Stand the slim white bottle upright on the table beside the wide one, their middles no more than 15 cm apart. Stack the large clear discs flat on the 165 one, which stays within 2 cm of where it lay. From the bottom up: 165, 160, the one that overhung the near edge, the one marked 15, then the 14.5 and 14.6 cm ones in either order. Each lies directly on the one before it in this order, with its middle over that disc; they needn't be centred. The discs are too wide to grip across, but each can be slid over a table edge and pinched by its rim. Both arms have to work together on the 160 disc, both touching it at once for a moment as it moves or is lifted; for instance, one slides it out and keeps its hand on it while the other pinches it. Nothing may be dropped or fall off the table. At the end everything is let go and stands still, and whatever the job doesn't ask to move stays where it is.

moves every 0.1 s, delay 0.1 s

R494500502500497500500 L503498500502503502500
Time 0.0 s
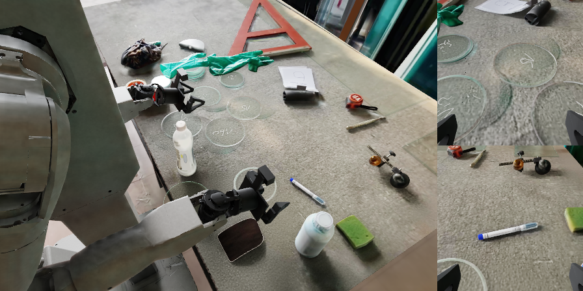C550 R544668353583536543547499412089e400659283 L482670460581538546549501413089e345657379

R487500508501493500500 L505496501503505503500
R476501510501488500500 L511492502506509505500
R468500512502485500500 L515487504509512506500
R462500514502482500500 L516486504510514507500
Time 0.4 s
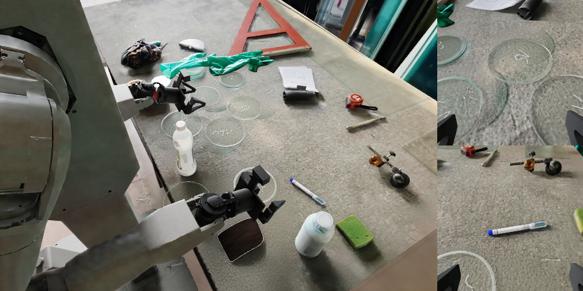C550 R539668354578535551555499417089e399657278 L484670459582541540541507409089e344658386

R460501513501482500500 L515487505510514507500
R471501509500487500500 L510491505507509505500
R471500510501487500500 L509492504507509505500
R466499513502484500500 L510495503508511506500
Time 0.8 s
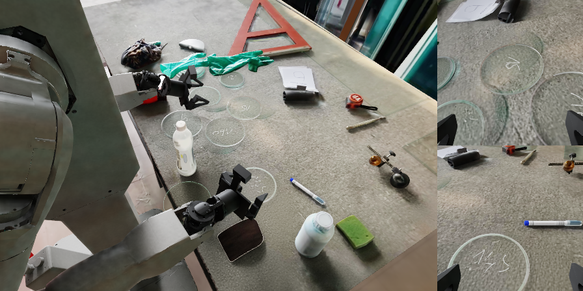C550 R525668358565534568572499431089e397651264 L489667460584545530523521405089e343658405

R472499512502487500500 L508496501506509505500
R471501509500487501500 L507495507507509505500
R467499512501484500500 L507497505508511507500
R471500511502487500500 L506498505507509506500
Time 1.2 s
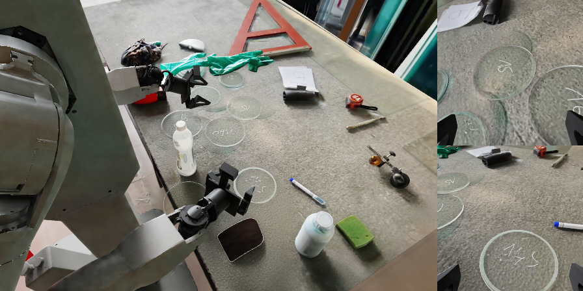C550 R515667363553532578583500444089e398648256 L492666458584550521508528404089e343657416

R471500509501487500500 L506496508508509505500
R466499512501484501500 L507499504508511506500
R470499511501486501500 L506500503506509505500
R472499508501487500500 L505497509508508505500
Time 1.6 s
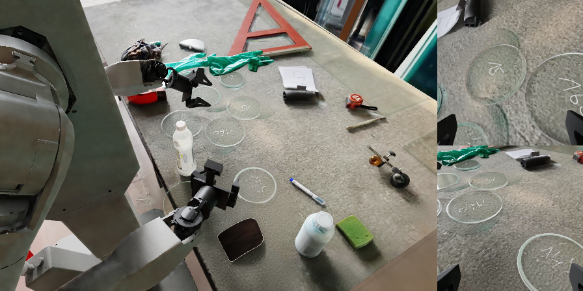C550 R504667367536531588592501461089e401644249 L494667457582555513490536407089e343653432

R467499511502484500500 L506499506508511506500
R471500510502487500500 L505499505507509505500
R471500509501487500500 L505497509508509505500
R467499510501484500500e520494482 L506499506508511506500
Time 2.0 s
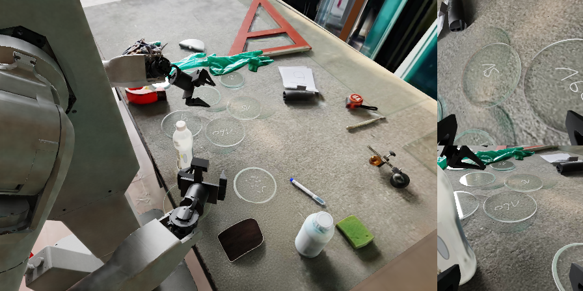C550 R493666370521529594598500478089e405641242 L495668458579561507475543413089e345648445

R472499509501487500500e519495485 L506499505506509505500
R474499508501487499500 L507496510508509505500
R472497510502486499500 L508498507509512507500
R473497510502486500500 L509499505510515508500
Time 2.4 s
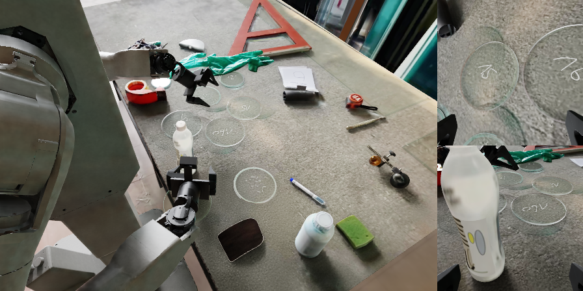C550 R482666374504527596600500496089e411640237 L497669457574568501459546422089e348643457

R481499506501490500500 L509495511511514507500
R492499503500496499500 L509495511511514507500e520481531
R497499502 L510494510511514506500
R496500502e506499497 L510496507510514507500
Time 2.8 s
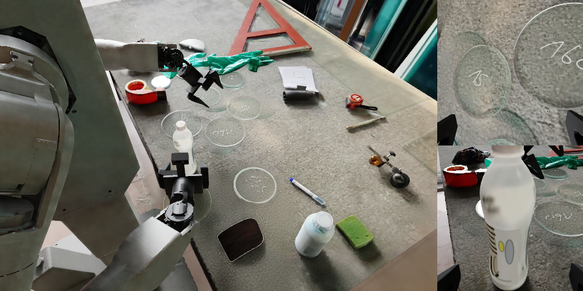C550 R476665376494526596600499506089e415640236 L499670457564576496437549439089e355635470

R497500501e507499496 L510497506510515507500
R497500501 L512495510511514507500
L512494510510514507500
L512494508510514506500
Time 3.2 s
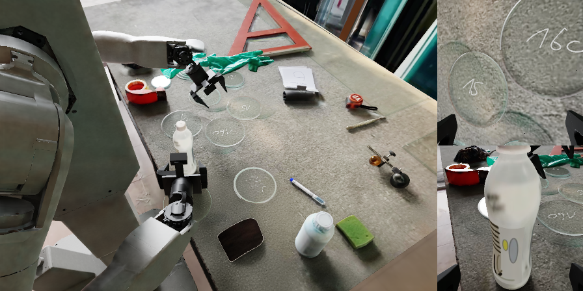C550 R475666376493527596600499507089e416639235 L500672457553585493420546461089e364630478

L512494508510514506500
L511496507510514507500
L512495507509514507500
L513494506509514506500
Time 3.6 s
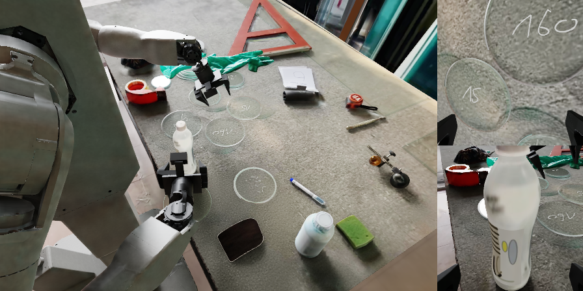C550 R475666376493526596600499507089e416639235 L502674458540591494409539485089e374627483

Re506498496 L513495503509514506500
Re507498496 L513496501509515507500
L513496501508515507500
L514495503508514506500
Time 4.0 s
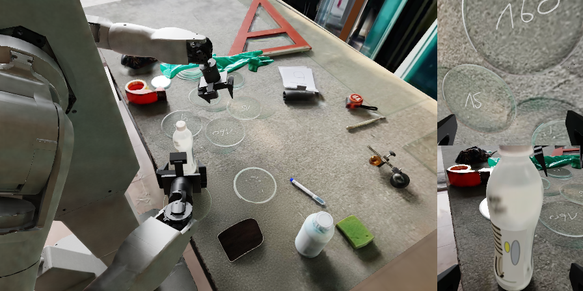C550 R475666376493527596600500508089e418639234 L504675459528596499404528509089e383625485

L513496503509514506500
L512498502509515507500
L513498500508515507500
L516500500508515507500
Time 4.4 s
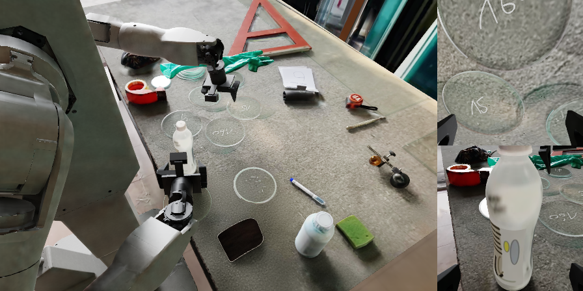C550 R475666376493527596600500508089e418639234 L506676459516598506406514532089e393625485

L517502502509514507500
Re506498497 L520510500507510505500e530495499
Re507498496 L521514499503506502500e525496498
L520511502502504501500
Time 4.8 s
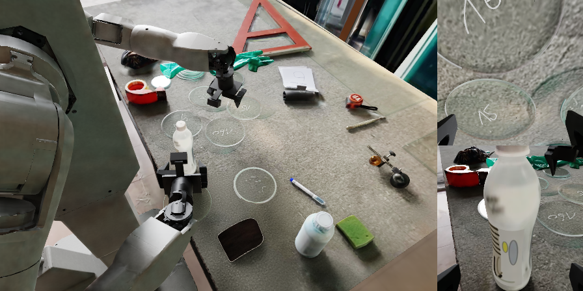C550 R475666376493527596600500507089e418639234 L510681459507599514413500549089e402625484

L517507504502503500500
L512504501
L510504498
L508505499e509494502
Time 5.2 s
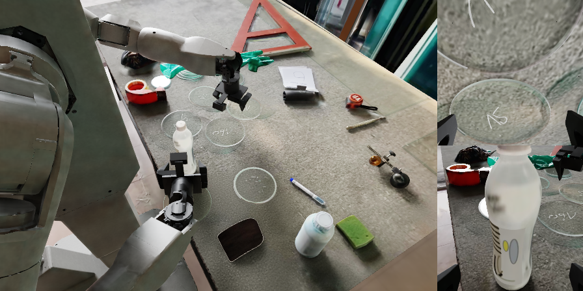C550 R475666376493527596600500508089e419638233 L515684460507598516414498551089e407625483

L508506500e509493503
L509502502
L510499503
Re506498497 L510501501
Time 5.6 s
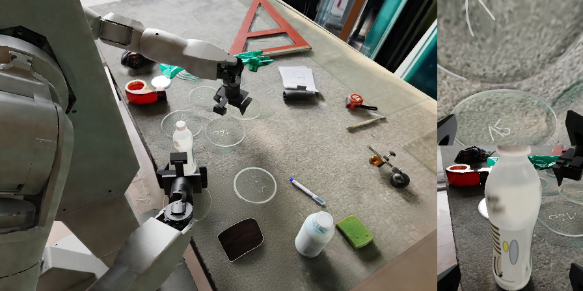C550 R475666376493527596600500507089e420638233 L516688460506598516415497552089e409624483

Re507498496 L509502498
L507500499
L505498500
L504497501
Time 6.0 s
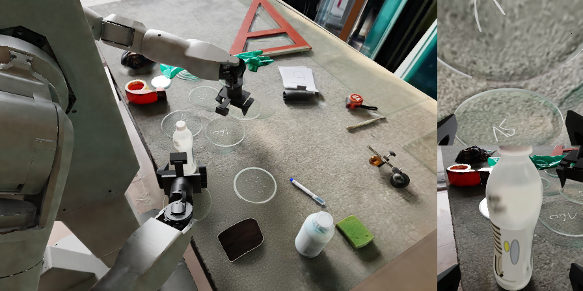C550 R475666376493527596600500508089e421638232 L517689459507599516415497552089e411625482

L504497501
L503498501
L502499500
hold
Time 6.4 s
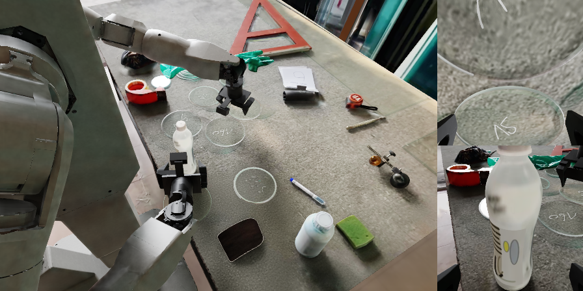C550 R475666376493527596600500507089e421638233 L518689460507598516415498552089e411625482

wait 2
R500500508 L500508499
R499500517 L500516499
R498499527 L499519499
R499499532 L496521498
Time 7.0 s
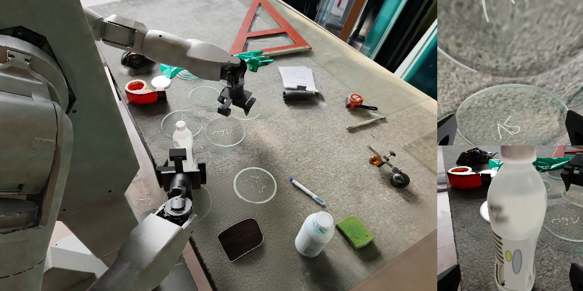C550 R474665382492526596600500508089e422641236 L520691460509598516414499552089e411625481

R499499532 L496517497
R501499527 L497512498
R501499521 L499507499
R501501517 L499506499
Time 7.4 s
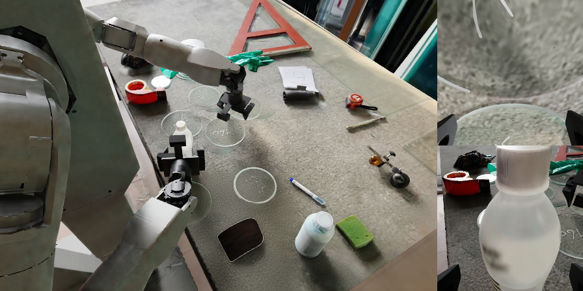C550 R473665392492526596600500508089e423648244 L519696460508598516414499552089e411627480

R500501514 L498507499
R500500512 L498507498
R500500509 L498506498
R500501506 L498504498
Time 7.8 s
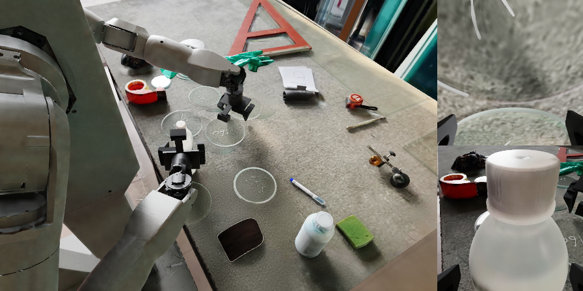C550 R473664397492525596600500508089e424651249 L519697460508598516414499551089e411627480

R500502503499500500460 L498506499
R500502501499500500460 L498508499
R500501501500500500460 L497510499
R499502501500500500469 L497510498
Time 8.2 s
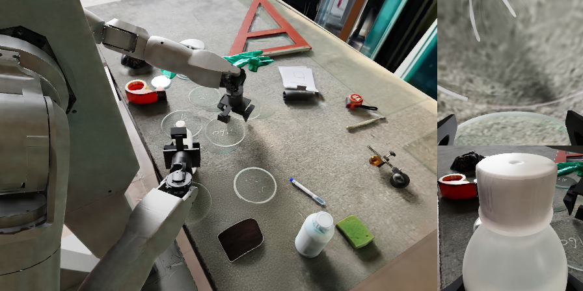C550 R473664398493526596600500508058e424652250 L519699460508598516414499551089e411628479

R499502500499500500469 L498506498
R499502500499500500470 L498504499
L498504499
L498504498
L498504499
L498504499
L498504499
L498503499
L499503499
L499503499
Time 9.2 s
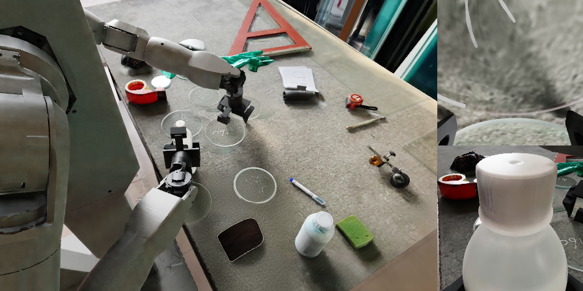C550 R473664398493526596600499508058e424652250 L519700460508598516414499552089e411628479

L498503499
L498503499
L498503498
R500489500 L496500494
R500478500 L493498491501500501500
R506469495 L491498484501501500500
R512461490503500499490 L491498479501502500500
R514464489503500499490 L492499483
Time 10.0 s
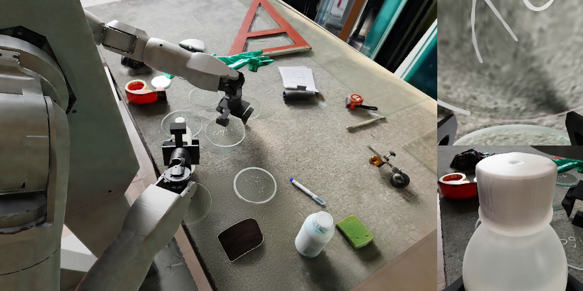C550 R474660397493529595600501507058e425652250 L518700456509598517415499553089e411629479

R518479484503501499490 L493499485501502500500
R522489479 L494498483501503499500
R526493475502501500490 L493498480501503499500
R516496482 L495499486
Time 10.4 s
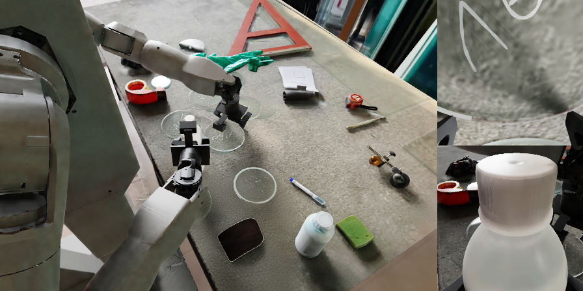C550 R483653390495528596600500505058e427650246 L516700450511598519416499555089e410630478

R514495484502500500490 L495498487500502500500
R517493480503500500490 L494498485501504500500
R526494474502502500490 L492498481501505500500
R518496483 L494498486500503500500
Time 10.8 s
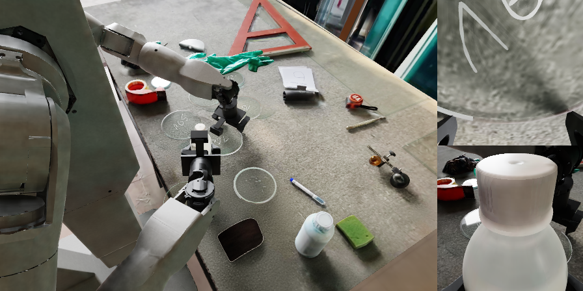C550 R493653380498528596600500502058e429646241 L514700444512597520419498559089e409630478

R514495485502501500490 L494498487500503500500
R517493481503501500490 L493498486500505500500
R526494474503503499490 L491499482500507500500
R518495482 L493499488500504501500
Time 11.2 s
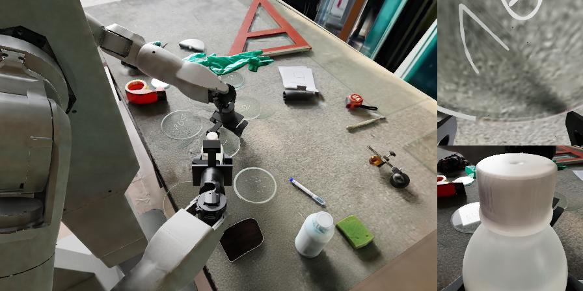C550 R499653373499528596600501501058e430643237 L512700440514597519422499562089e409631477

R514496483502501500490 L493499489500505501500
R516493480503502500490 L493498487500507500500
R525494473502504499490 L490499482500509500500
R517495483501503499490 L492499488499506501500
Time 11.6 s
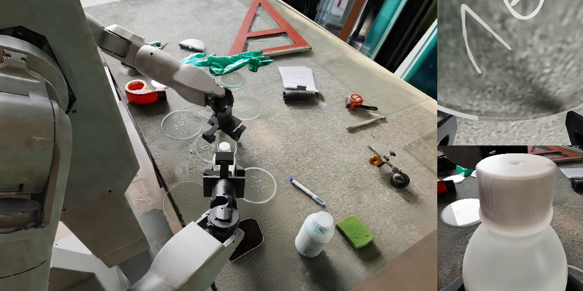C550 R507653365503528596600500497058e430641234 L510699435515597518427498569089e408631477

R514495484502503500490 L493499489499506501500
R517493479503504500490 L492499489500507500500
R525494472502505499490 L490499485500509500500
R515495482502503499490 L491499490500506501500
